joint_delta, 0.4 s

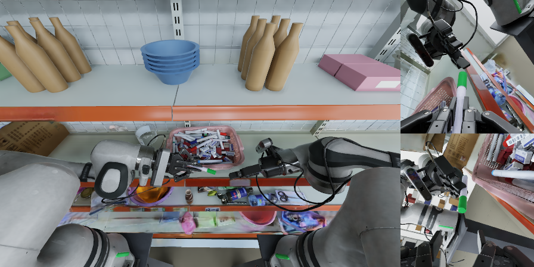R joints 66 -77 -123 -166 -29 136 -38, 233 -112 128, -16 96 -23, 40 -15 -90, 55. L joints -95 -78 133 -166 79 178 99, 270 15 127, 5 -92 -38, -69 25 -68, 14. Camera -29 2 622, 70 1 -71, 1 -100 -1

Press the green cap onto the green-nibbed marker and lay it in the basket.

R351522559515529345471534 L448448491574462543348486
